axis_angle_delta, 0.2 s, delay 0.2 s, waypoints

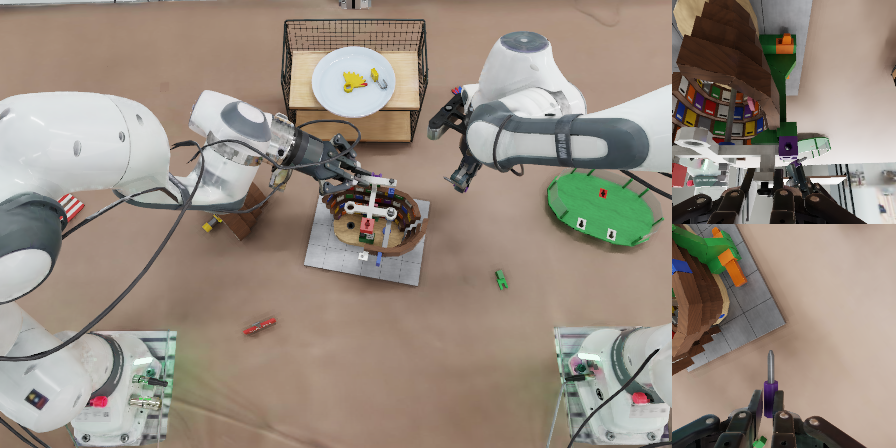R 356 -218 147, -21 4 -98, 76 -62 -19, 11. L 360 -6 184, -17 -84 -52, 98 -20 -1, 14. Camera -41 28 1065, 32 2 -95, -1 -100 -3

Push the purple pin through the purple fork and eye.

right position: 1.7 8.3 3.9; rotation: 0.41 0.48 0.78 21.8; gripper: 0.0
left position: 0.0 0.0 -0.1; rotation: -0.53 -0.76 0.39 0.4; gripper: 0.0
